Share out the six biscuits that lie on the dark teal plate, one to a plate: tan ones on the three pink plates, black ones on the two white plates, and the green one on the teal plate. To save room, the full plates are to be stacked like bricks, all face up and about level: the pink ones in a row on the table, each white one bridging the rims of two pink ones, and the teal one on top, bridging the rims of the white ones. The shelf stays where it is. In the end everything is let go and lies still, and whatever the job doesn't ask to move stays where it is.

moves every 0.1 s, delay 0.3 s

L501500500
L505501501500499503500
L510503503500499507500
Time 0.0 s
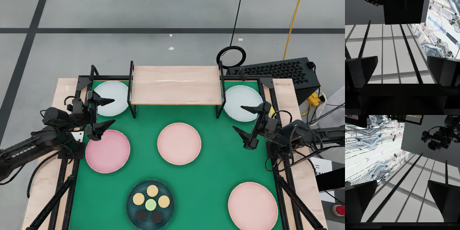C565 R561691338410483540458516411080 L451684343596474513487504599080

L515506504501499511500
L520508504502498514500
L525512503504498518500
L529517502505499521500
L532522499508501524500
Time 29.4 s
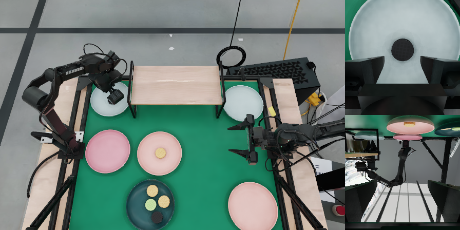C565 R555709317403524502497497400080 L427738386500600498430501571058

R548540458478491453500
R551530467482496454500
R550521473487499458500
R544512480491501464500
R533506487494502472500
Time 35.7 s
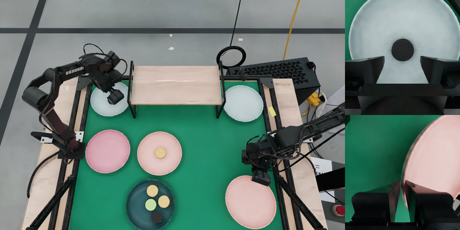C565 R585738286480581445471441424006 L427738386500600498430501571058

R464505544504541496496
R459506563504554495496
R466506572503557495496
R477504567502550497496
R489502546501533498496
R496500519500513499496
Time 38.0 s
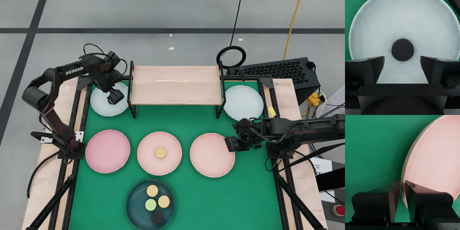C565 R566745320451586487416449481007 L427738386500600498430501571058

hold
hold
hold
R508483502500500500518
R515466504500500500518
R502461501499495497531
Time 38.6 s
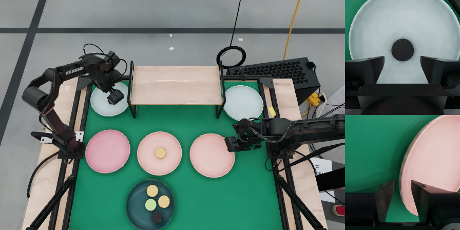C565 R566745320451586487416449481026 L427738386500600498430501571058

R485464497498490494522
R471469494498487494513
R469477493497486491500
R466478493498485491500
R466477494498485492500
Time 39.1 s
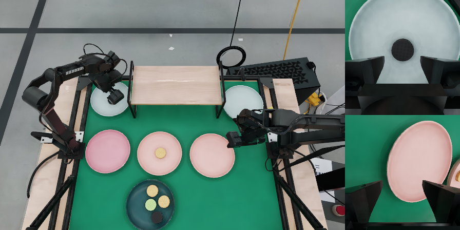C565 R565730320457588481415453475063 L427738386500600498430501571058

R467477493498485492500
R468478493499485491500
R471480493500486492500
R474482495500488493500
R486490497500493496500
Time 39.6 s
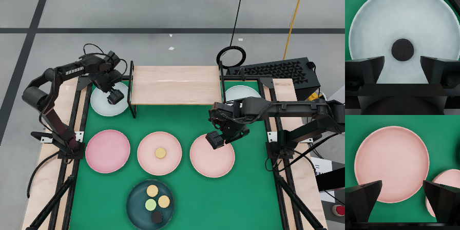C565 R548719317477592469418465455064 L427738386500600498430501571058

R495496499
hold
hold
hold
R493502498501497502500
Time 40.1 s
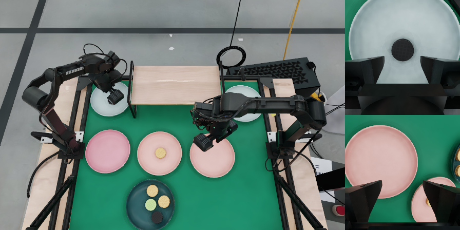C565 R540713315489594466423471444064 L427738386500600498430501571058

R475509491506488507500
R453518479513475513500
R434526464519465519500
R425531447522459522500
R425534430523458524500
R434533420522460524500
R449531420519465522500
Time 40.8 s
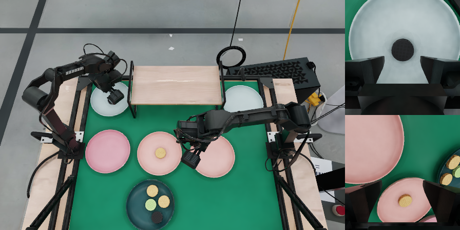C565 R520722305481596479455472415064 L427738386500600498430501571058

R466525432515473518500
R482516456509484511500
R492506482504494505500
R497500498
hold
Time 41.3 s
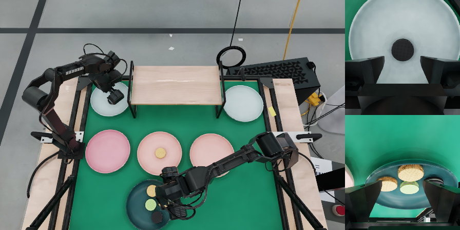C565 R494739270458590489520498402064 L427738386500600498430501571058

hold
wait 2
R500504500
R500508499
R499509499
R499509500
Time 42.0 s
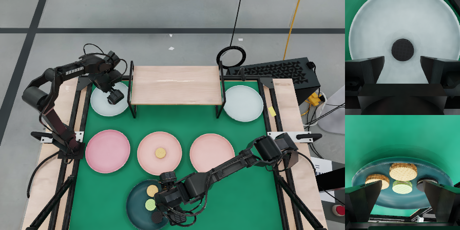C565 R493740267456589490522500403064 L427738386500600498430501571058

R499509500
R498509500
R499508500
R500506500
R500504500
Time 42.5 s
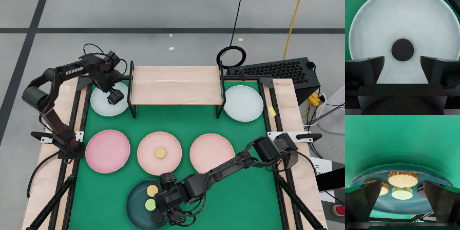C565 R493744267455589490522500403064 L427738386500600498430501571058

R500504500
R500502500499499500468
R501502500499499500468
R501502501500500499479
R500501500501500499487
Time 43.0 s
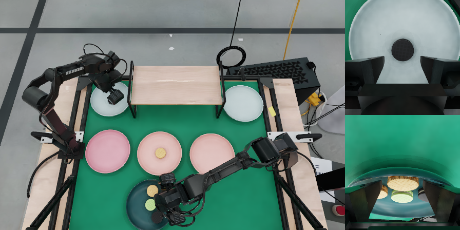C565 R492746267455589490522500403059 L427738386500600498430501571058

R500501500500500500487
R500501500500500500487
R503493501500500501490
R505484502499500502490
R518477507497499508490
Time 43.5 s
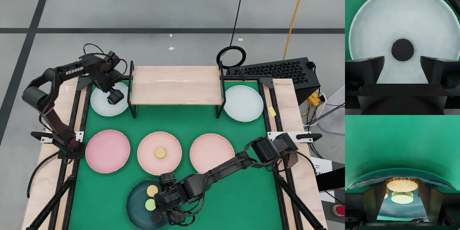C565 R492746267455589489523500403046 L427738386500600498430501571058

R529473510496498514490
R535473512495498517490
R535472512495498517490
R532476512495498515490
R528478510496499514490
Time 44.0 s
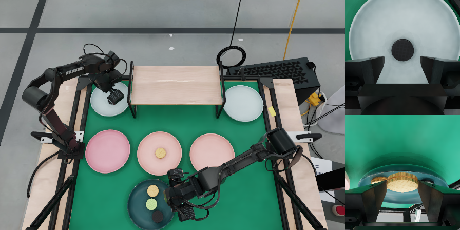C565 R501738270445582485525499403046 L427738386500600498430501571058

R515488505498500508490
R505496501
hold
hold
hold
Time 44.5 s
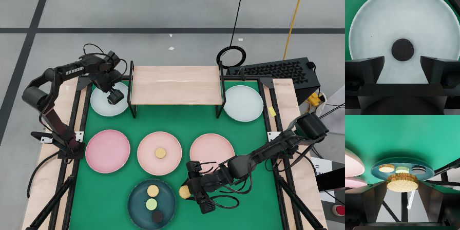C565 R513728274430568479527499404046 L427738386500600498430501571058

hold
R505503516501502497490
R523515551503509490490
R549529585505516481490
R571537597504520476490
R576534581502519477490
R557524550500513485490
R526510519500505494490
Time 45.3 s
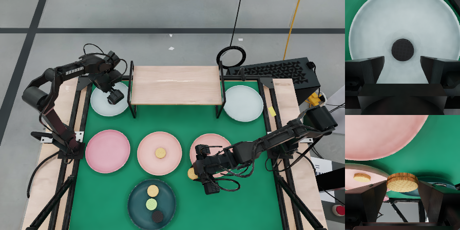C565 R526735298440580493512500401046 L427738386500600498430501571058

R505501502
R499499498
hold
hold
hold
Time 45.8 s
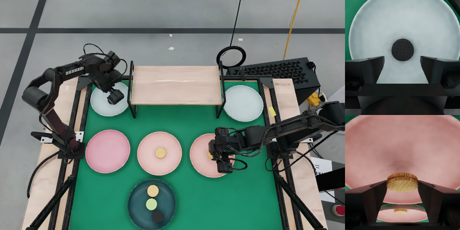C565 R545742315455589502497500400046 L427738386500600498430501571058

R500504500
R500508499
R500511499
R500510499
R500509500
R500507500
R500504500500500499514
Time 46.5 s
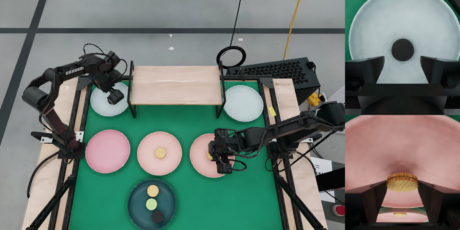C565 R545745314455589502497500400046 L427738386500600498430501571058

R500502500500500499515
R499500500500500500511
R499499501
R500484500500501500484
R500468500500500500484
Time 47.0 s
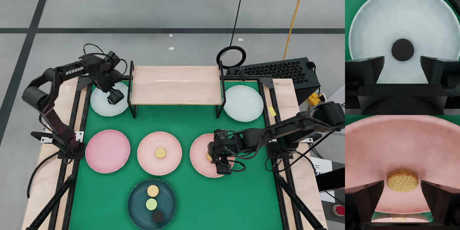C565 R545747314456590502497500400058 L427738386500600498430501571058

R509468502504500498484
R520476504508501496493
R514488503506501497500
R504496501
hold
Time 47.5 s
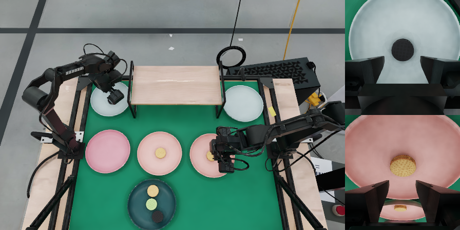C565 R546738315456590503497501400041 L427738386500600498430501571058

hold
R506501511504501498500
R523506540513505493500
R547511569523508485500
R569511582528510477500
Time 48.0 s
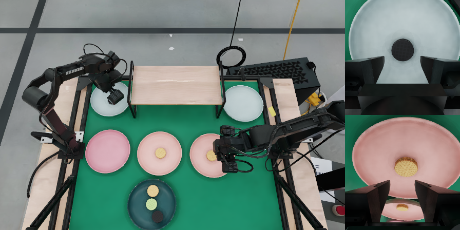C565 R550735316459591509496508400038 L427738386500600498430501571058

R580507575527509473500
R575502557521507474500
R552500533513504481500
R522499512505501492500
R505500502
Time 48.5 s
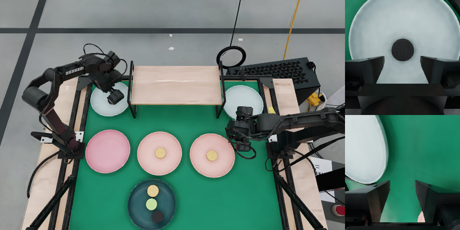C565 R578738347492588546494546411038 L427738386500600498430501571058

hold
hold
hold
hold
R500504501
